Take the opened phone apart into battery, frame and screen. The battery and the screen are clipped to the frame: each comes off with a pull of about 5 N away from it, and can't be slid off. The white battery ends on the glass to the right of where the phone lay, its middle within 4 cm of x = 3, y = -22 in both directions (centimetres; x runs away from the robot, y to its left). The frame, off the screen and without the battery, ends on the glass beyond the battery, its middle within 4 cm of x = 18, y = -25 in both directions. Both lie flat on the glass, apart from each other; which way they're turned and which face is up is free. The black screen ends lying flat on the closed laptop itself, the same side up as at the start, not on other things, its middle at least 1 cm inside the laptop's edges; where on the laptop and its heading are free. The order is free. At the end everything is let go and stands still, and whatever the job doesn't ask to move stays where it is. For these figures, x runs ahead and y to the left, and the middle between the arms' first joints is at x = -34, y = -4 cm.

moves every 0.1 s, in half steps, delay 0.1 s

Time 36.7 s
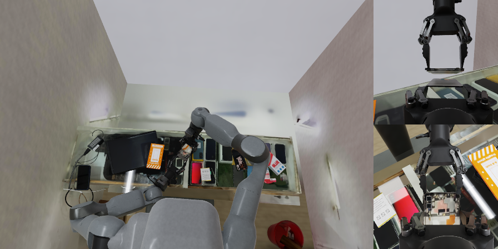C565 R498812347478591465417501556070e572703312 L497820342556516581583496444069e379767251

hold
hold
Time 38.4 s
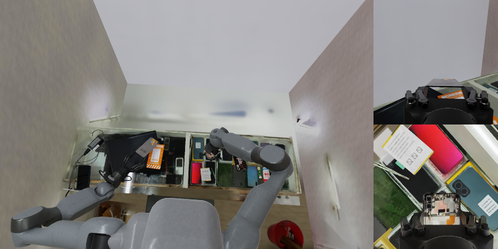C565 R541837352500600499429501570070e591701302 L429808344558518580582494443069e350720241

R498508496500498500512 L365526508
R499504497500500500510 L381540506
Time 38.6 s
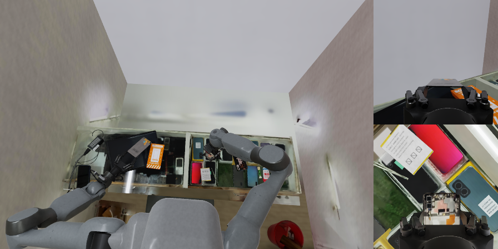C565 R541837352500600499429501570079e591702302 L417810344558518580582494442069e349718240

R499504497 L398548505
R498490496 L437552499
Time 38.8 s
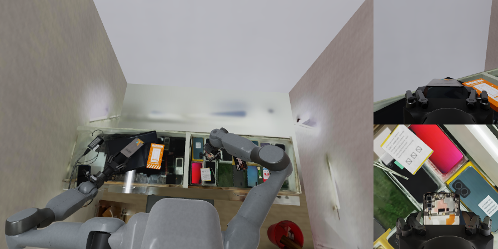C565 R541837352500600499428501570081e591702302 L407815345557518580582495442069e350720240

R498476496 L467556496
R504440493500500500505 L485554493e515554476
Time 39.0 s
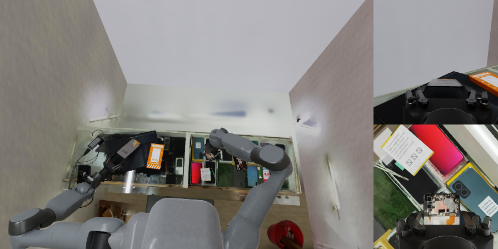C565 R541836351500600498428501570081e592700301 L404820344557518580582495443069e351724239

R506414490500500500505 L487550494e516554470
R516406474502500501506 L482542498
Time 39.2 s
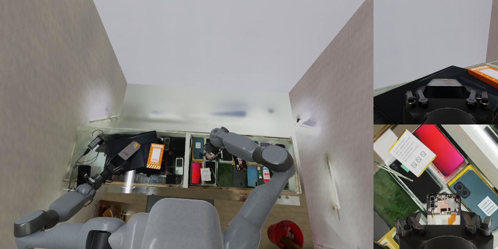C565 R541828350500600498428502570085e594696299 L404825343557518580582495442069e352730237

R524412458 L485542498498498503490
R523440463 L489530498
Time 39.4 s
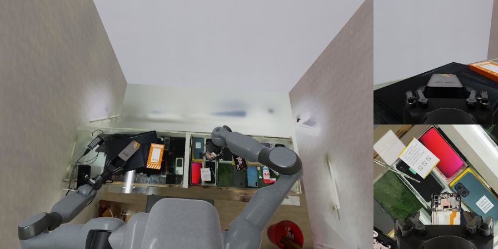C565 R543819346500600498428501569087e599691295 L403829343557518580582495443069e353733236

R516462477 L492520502499498502504e512530477
R509484489 L494514501497500501514e512526472
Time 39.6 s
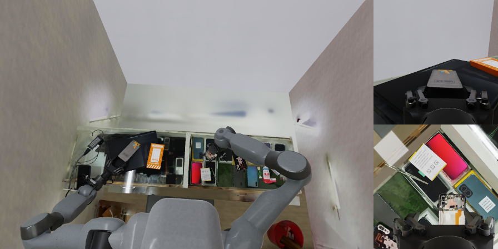C565 R545815343499600498428501570088e602688291 L403831343557519580582496443069e355736234

R505494496 L493506500498498499512
L491498504502498501509
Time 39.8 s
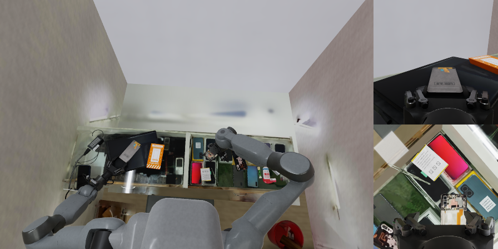C565 R545814343499600498428501570088e603688290 L403832343557519580582495443079e355738232

L494500501
L494500501
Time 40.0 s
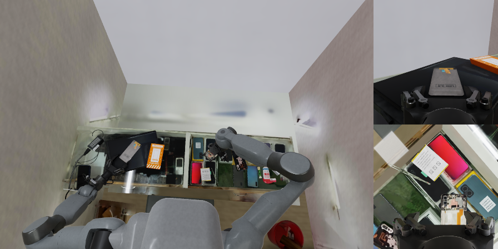C565 R545814343499600498428501570088e603688290 L403832343557519580582495443080e355738232

L494500501
hold
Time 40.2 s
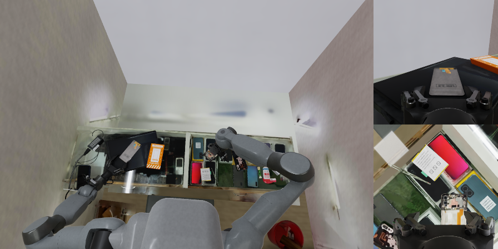C565 R545814343499600498428501570088e603688290 L402832343557519580582495443080e356738232

hold
L495490497
L495478492
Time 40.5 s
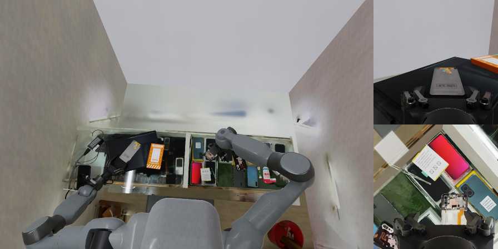C565 R545814343500600499428501570088e603688290 L402831342556519580582495443080e355737232

L488450481500500500507
L484430469500500500507e473422486
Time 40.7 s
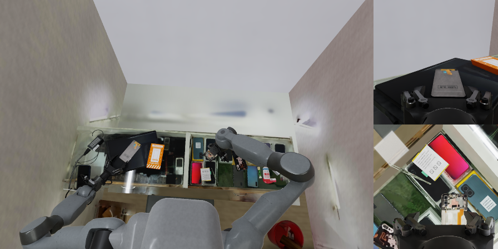C565 R545814343500600499428501570088e603688290 L400827341556519581583495444082e353731231

L482426461500502500507e474408493
L482428456
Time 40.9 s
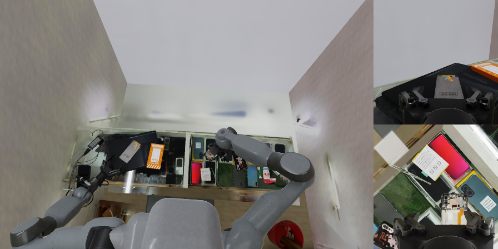C565 R545814343500600499428501570088e603688290 L397819337556519581583496444087e350723230

L488452467
L492466479
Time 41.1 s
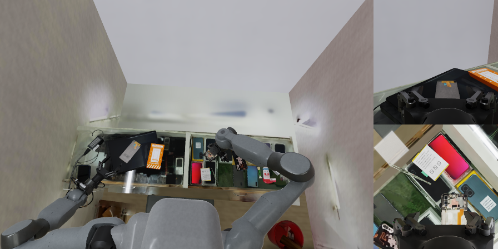C565 R545814343500600499428501570088e603688290 L395814334556519581583496444088e349717228

L499484490
L502494497
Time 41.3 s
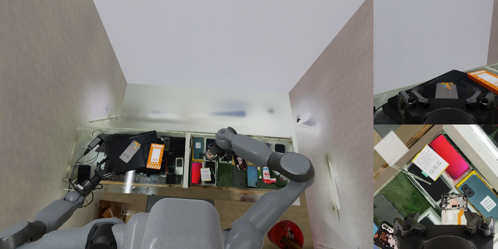C565 R545814343500600499428501570088e603688290 L395812333556519580582496443088e349715227

hold
hold
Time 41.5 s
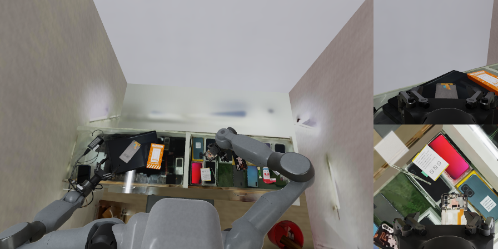C565 R545814343500600499428501570088e603688290 L395812332556519580582495443088e349714227

hold
hold
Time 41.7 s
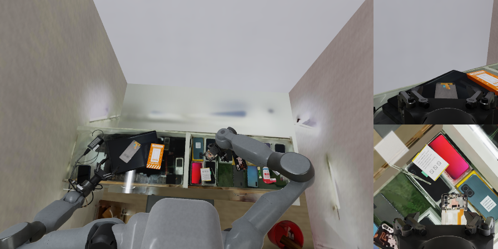C565 R545814343500600499428501570088e603688290 L395812332556519580582495443088e349714227

hold
hold
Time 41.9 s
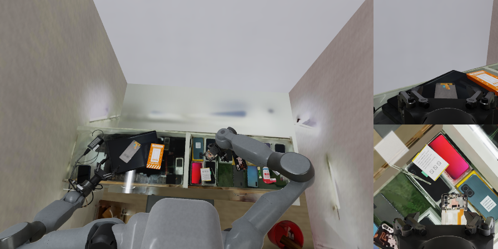C565 R545814343500600499428501570088e603688290 L395812332556519580582495443088e349714227

hold
hold
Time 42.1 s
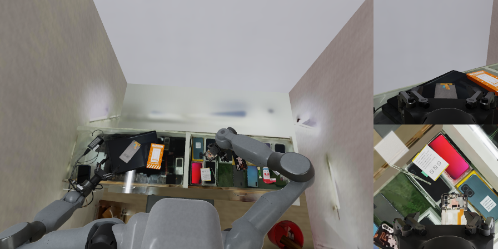C565 R545814343500600499428501570088e603688290 L395812332556519580582495443088e349714227

hold
hold
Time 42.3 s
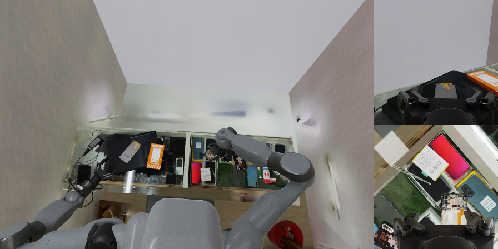C565 R545814343500600499428501570088e603688290 L395812332556519580582495443088e349714227

hold
hold
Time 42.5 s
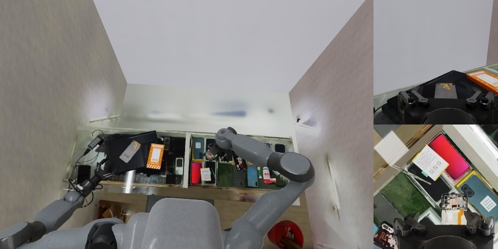C565 R545814343500600499428501570088e603688290 L395812332556519580582495443088e349714227

hold
hold
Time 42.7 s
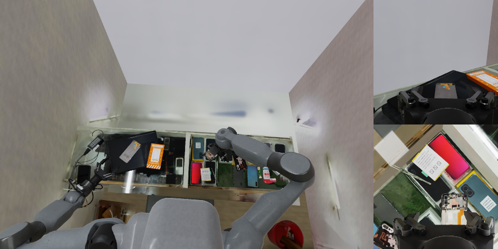C565 R545814343500600499428501570088e603688290 L395812332556519580582495443088e349714227

done
